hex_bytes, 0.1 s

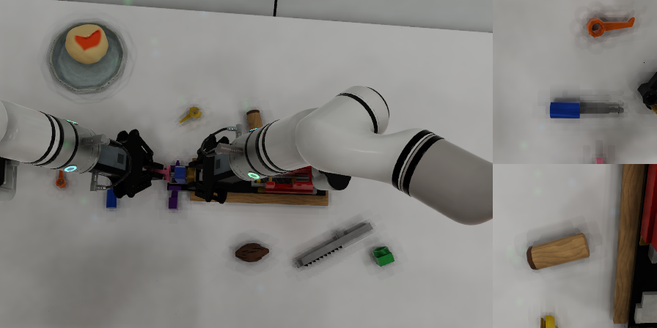R -68 873 169, -50 86 1, -3 0 -100, 22. L -127 869 173, 50 87 -1, 3 0 100, 6. Camera 910, 0 98 21, 100 0 0

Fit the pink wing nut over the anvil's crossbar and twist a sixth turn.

800800800800800800D157EB7FE811800800800FFF
